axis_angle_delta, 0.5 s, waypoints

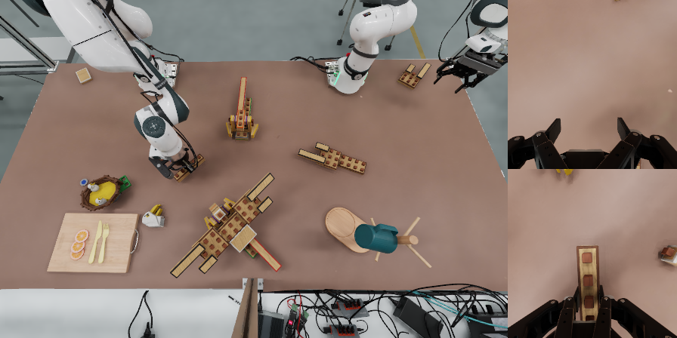R 496 -289 48, 2 -1 -100, -70 -71 -1, 32. L 177 861 187, 19 -12 -97, -56 -83 0, 89. Camera 827 28 939, -34 -2 -94, 0 100 -2

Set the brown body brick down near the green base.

right rotation: -0.55 -0.84 0.00 0.1; gripper: 0.0
left position: -18.5 0.6 -8.3; rotation: 0.57 0.73 -0.37 13.0; gripper: 9.0
